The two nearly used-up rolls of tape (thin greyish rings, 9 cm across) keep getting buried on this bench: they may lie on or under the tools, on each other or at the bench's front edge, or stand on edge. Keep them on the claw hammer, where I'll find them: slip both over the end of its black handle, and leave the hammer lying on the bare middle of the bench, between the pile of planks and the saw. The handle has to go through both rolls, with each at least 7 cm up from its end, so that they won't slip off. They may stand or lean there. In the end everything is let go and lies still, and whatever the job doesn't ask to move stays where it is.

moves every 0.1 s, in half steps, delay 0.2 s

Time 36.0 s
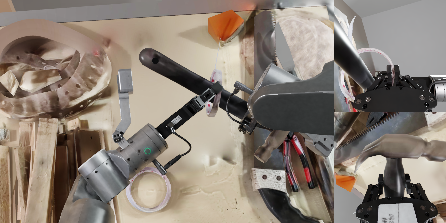C570 R540710330503597523451522416037e608613300 L523693339576494565511403479005e460669223

L503504494500504502517
L500502498500502502505
L500504498
L500504498
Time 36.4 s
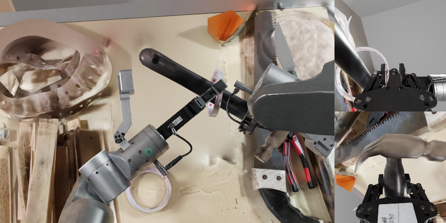C570 R540710330503597523451522416037e608613300 L524692339576493565510403479024e458668223

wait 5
L490500496
L479500494
L458500483505506505500
L441500476510510512500
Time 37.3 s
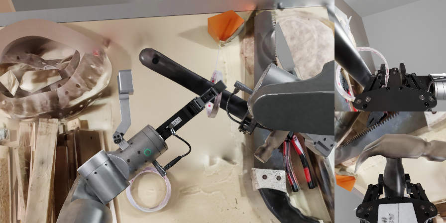C570 R540710330503597523451522416037e608613300 L523693338576494565511403479025e456668223

L432506470516516523500
L435506466522524528500
L445516466525530533500
L454528470526530537500
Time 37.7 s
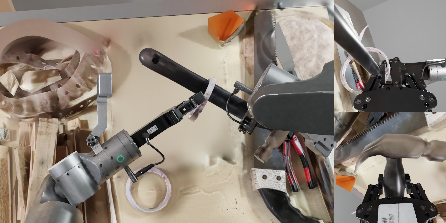C570 R540710330503597523451522416037e608613300 L513693332582497557518407469025e446666222

L464538475526528537500
L467542478526530535500
L469546478524530535500
L469544478524530535500
